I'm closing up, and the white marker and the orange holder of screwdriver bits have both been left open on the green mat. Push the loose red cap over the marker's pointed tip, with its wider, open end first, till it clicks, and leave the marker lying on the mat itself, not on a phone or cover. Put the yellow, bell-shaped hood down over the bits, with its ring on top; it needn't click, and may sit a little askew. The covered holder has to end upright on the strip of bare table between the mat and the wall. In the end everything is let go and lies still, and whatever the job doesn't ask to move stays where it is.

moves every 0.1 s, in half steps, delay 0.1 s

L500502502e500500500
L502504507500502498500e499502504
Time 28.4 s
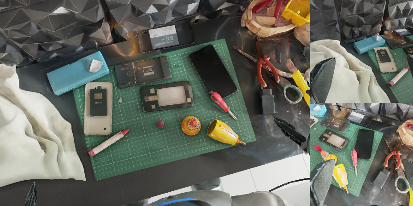C580 R567648277450560562580505560083e592643216 L432649240512525596599497489082e447669183

L505508514499504498500e498504508
L507514520497508495500e497506512
L511520528497510495500e496508516
L514524535495512495500e495510519
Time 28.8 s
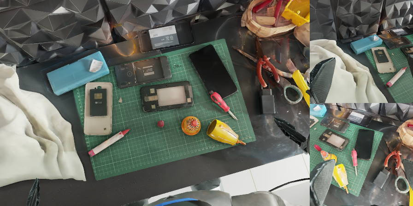C580 R567648277450560562580505560083e592643216 L433651243517526595599493484082e446670185

L519528540495514495500e496510524
L525532546493518494500e496512526
L532534552493520494500e495512530
L538536555493522494500e495512534
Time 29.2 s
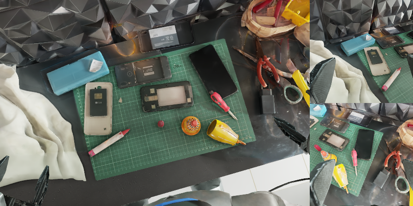C580 R567648277450560562580505560083e592643216 L438656251528527592596488475082e446672190

L547538559493524494500e497514536
L555538559493526496500e496514540
L565538560492530498500e497512543
L574538558492532500500e497510545
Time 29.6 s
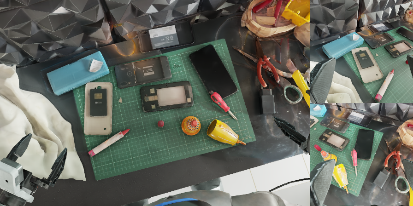C580 R567648277450560562580505560083e592643216 L447662261543529585590483460082e445674197

L583536556493534502500e498508547
L590534552495536505500e500508548
L595532547494536507500e500506549
L599532540496536509500e502504550
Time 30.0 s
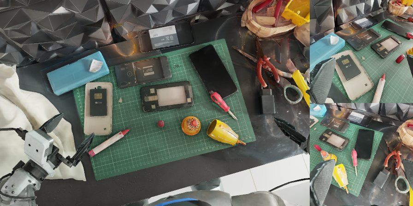C580 R567648277450560562580505560083e592643216 L462669271559533573580482443082e445676205

L603530533497538512500e504502550
L605530525499538512500e504502549
L603528516500538515500e504498549
L603528508500538516500e507498547
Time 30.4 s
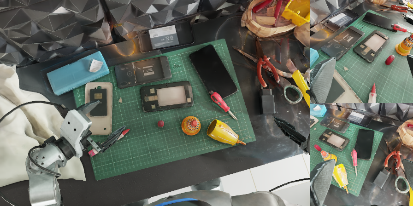C580 R567648277450560562580505560083e592643216 L480674276572539557566485427082e445676213

L598526502502538517500e507496547
L592526495504536517500e507494545
L585528489504534517500e509494539
L580526485506532518500e509492539
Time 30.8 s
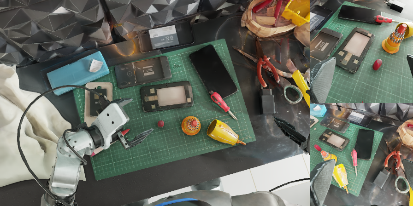C580 R567648277450560562580505560083e592643216 L496680275579547540550490414082e446675221

L570524483506530516500e507492537
L563522481506528516500e508492533
L554518481507526514500e507492529
L546516483509522513500e508492527
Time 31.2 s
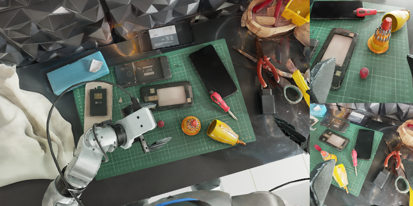C580 R567648277450560562580505560083e592643216 L507685271579555526535495406082e448674226

L537514485508518510500e505492520
L530508487508516508500e506494518
L522502493509512506500e504494516
L515496498507508504500e503496511
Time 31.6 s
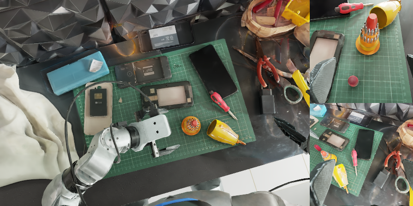C580 R567648277450560562580505560083e592643216 L512689268578560519526497404082e448673229

L510490502508504502500e502496509
L505488505506502500500
L502488507506500500500
L505486505507502498500
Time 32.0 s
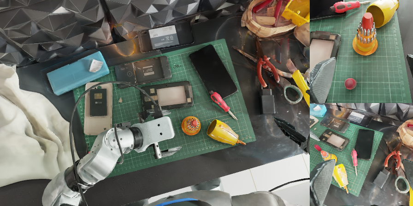C580 R567648277450560562580505560083e592643216 L512690267577560519525498403082e448673230

L503486505507502498500
L503488505506502500500
L503490505
L501496504
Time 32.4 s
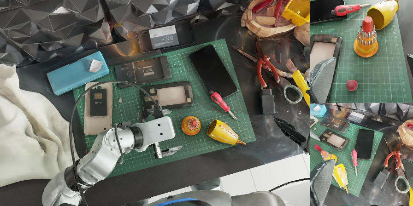C580 R567648277450560562580505560083e592643216 L513688268578560520524501403082e449673230

hold
hold
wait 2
L508508502500500500481
L517514504498500500481
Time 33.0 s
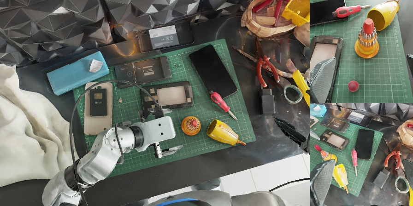C580 R567648277450560562580505560083e592643216 L513688268578560520524501403074e449673231

L523518506500500500490
L525520506
L525522506
L525522506
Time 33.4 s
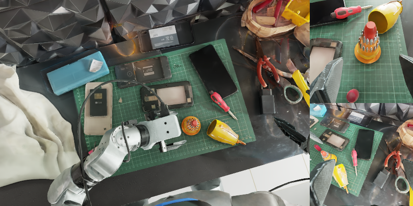C580 R567648277450560562580505560083e592643216 L517691269578560520525501403064e452674232

L525522506
L525520506
L525520506
L518512503
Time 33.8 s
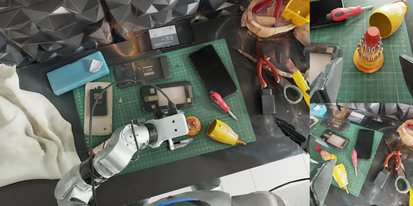C580 R567648277450560562580505560083e592643216 L521695271578560520525501403064e455676233

L516512502
L516512502
L516510502
L514508502
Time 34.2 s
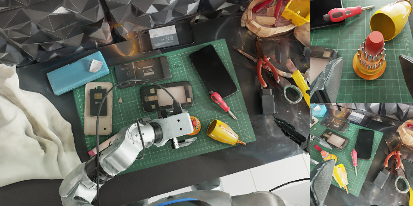C580 R567648277450560562580505560083e592643216 L524697271577560520525501403064e457676233

L512508501
L512506501
L510504501500500498500
L507500498499500498460
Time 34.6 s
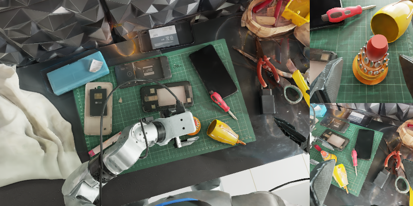C580 R567648277450560562580505560083e592643216 L525698272577560520525501403064e458677234

L505500497500502498460
L505500497500502500460
L505500497500502500467
L503500497498502500467
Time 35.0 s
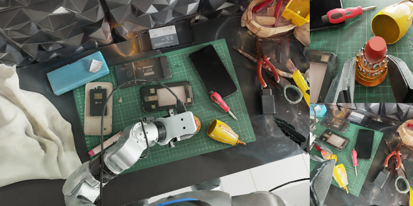C580 R567648277450560562580505560083e592643216 L526698272578560520525501403034e458677234

L503500497500502500467
L503488497
L502476499
L500464498
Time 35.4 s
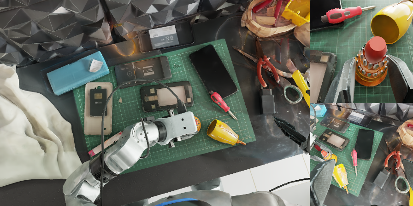C580 R567648277450560562580505560083e592643216 L525698272577561520525501403034e459676235

L502458499
L502464499
L502476499
L502486500
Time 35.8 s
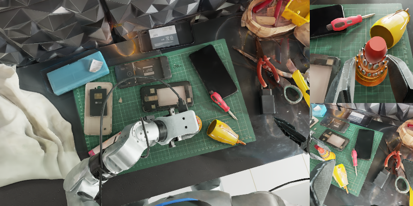C580 R567648277450560562580505560083e592643216 L525692272577561520525501403034e459675237

L502492500
L502492500
L502494500
L502494500
L502494500
L502496500
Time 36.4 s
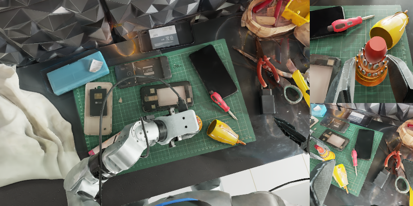C580 R567648277450560562580505560083e592643216 L526692272577560520525501403034e459675237

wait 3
L498500508500496500490e500500500
L490500532500486500490e501498504
L477500566502472500490e502494509
L460500601504458501490e502490515
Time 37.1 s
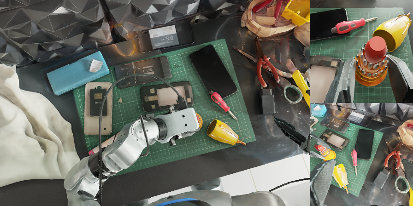C580 R567648277450560562580505560083e592643216 L524691277576560526531502405034e460674238

L444498624506448500490e503486519
L425496640504438499490e505482522
L408494644502432499490e506480524
L392492640502428499490e508478525
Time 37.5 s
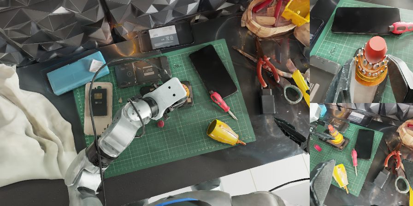C580 R567648277450560562580505560083e592643216 L511690302560558555565505424034e461671242

L382496629501426496490e506478524
L379498611499428496490e507476522
L382502592495434495490e507476522
L391504569495442497490e505478520
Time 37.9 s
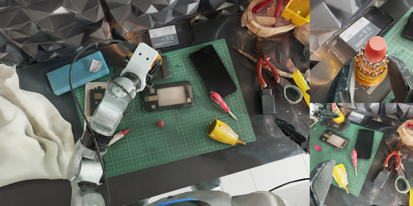C580 R567648277450560562580505560083e592643216 L494690319537558573588503453034e462668245

L407506550495450497490e504480516
L429506534494462499490e503484513
L453502521496476499490e502488509
L476498512500488500490e500492506
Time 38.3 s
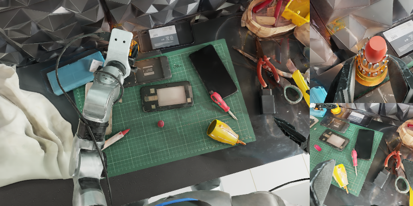C580 R567648277450560562580505560083e592643216 L481692325519561577597499476034e463666248

L490494508
L497490505
L495492503
L497492503
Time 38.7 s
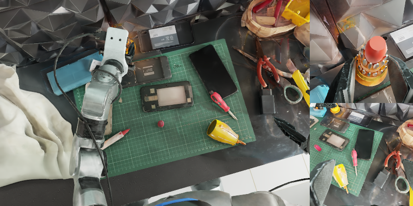C580 R567648277450560562580505560083e592643216 L480692326518561577598498478034e463665248

L497492503
L498494501
hold
hold
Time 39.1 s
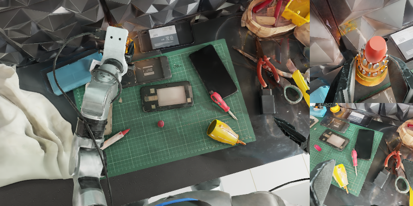C580 R567648277450560562580505560083e592643216 L480691326518560578598500478034e463665248

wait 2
L500512500
L500524500
L498532501
L502536500
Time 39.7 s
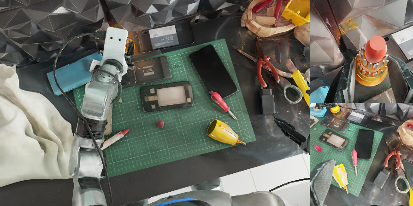C580 R567648277450560562580505560083e592643216 L480694326518560578598499478034e463666248

L502530500
L502524500
L500518500
L502516500
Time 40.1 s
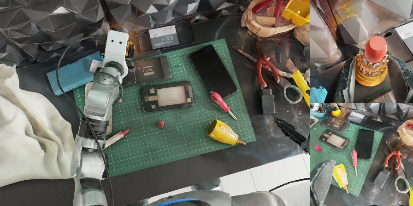C580 R567648277450560562580505560083e592643216 L480698326518560578598499479034e464667247

L502512499
L502510499
L502508499
L502508499
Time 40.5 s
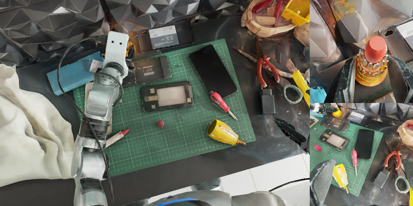C580 R567648277450560562580505560083e592643216 L480699326518560578598499479034e464667247

L502506499500502502521
L502506499498502501521
L501506496498500500517
L499506498
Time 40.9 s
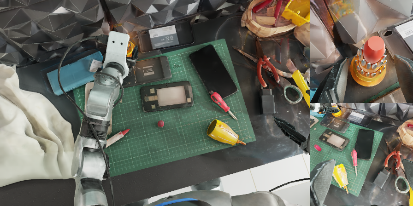C580 R567648277450560562580505560083e592643216 L480699326518560578598500478053e464667247

hold
hold
hold
L498492491
L496484483
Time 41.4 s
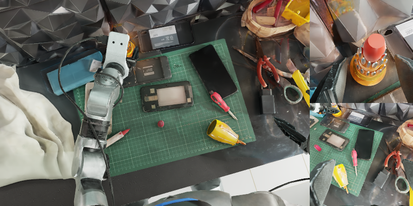C580 R567648277450560562580505560083e592643216 L480699326517560578598500478053e463668247

L498476477
L498474477
L498474477
L498474477
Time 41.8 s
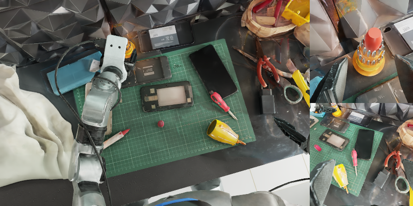C580 R567648277450560562580505560083e592643216 L479695322517560578598500478053e461669245

L496474474
L498482483
L500492492
hold
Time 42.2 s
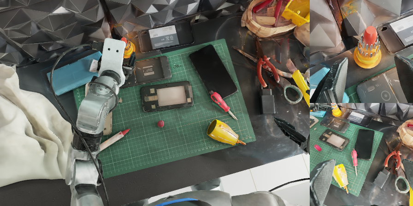C580 R567648277450560562580505560083e592643216 L479692319517560578598500478053e460670243

hold
hold
L495500497e493500496
L483498487502504500500e483504487
L467498477502508500500e468506473
